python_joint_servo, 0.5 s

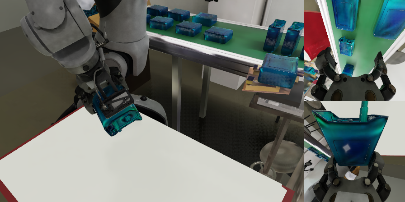R joints -87 49 26 -107 74 -18 47, 154 -509 139, 7 36 -93, -68 -66 -31, 102. L joints 113 57 -75 -108 128 23 40, 300 376 155, -14 -22 -97, 21 95 -24, 120. Camera 437 -924 501, -29 74 -61, 94 33 -5
right.servo_j([-1.514, 0.864, 0.458, -1.874, 1.295, -0.308, 0.823])
right.gripper.move(0.102)
left.servo_j([1.964, 0.997, -1.312, -1.886, 2.230, 0.400, 0.707])
left.gripper.move(0.120)

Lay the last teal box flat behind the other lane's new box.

right.servo_j([-1.410, 0.815, 0.449, -1.920, 1.410, -0.366, 1.000])
right.gripper.move(0.061)
left.servo_j([2.035, 1.009, -1.461, -1.838, 1.959, 0.399, 0.896])
left.gripper.move(0.121)
